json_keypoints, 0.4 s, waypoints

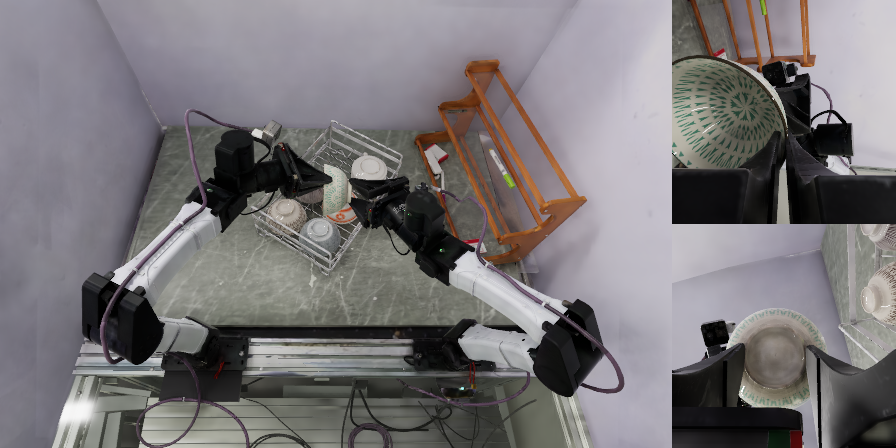R 302 -45 288, 84 51 -19, -21 -1 -98, 52. L 294 25 341, 43 -89 -18, -9 -24 97, 5. Camera -189 29 957, 52 -4 -86, 0 -100 4
{"right": {"points": [201.0, -106.0, 310.0, 309.7, -44.9, 322.9, 294.3, -45.5, 252.2]}, "left": {"points": [242.5, 131.6, 362.1, 293.0, 22.5, 352.6, 295.1, 28.4, 328.4]}}

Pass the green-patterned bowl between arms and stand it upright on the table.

{"right": {"points": [201.1, -106.3, 310.6, 311.4, -44.4, 330.8, 292.0, -46.4, 243.2]}, "left": {"points": [247.1, 130.2, 361.3, 298.2, 21.9, 349.3, 299.6, 26.6, 329.9]}}
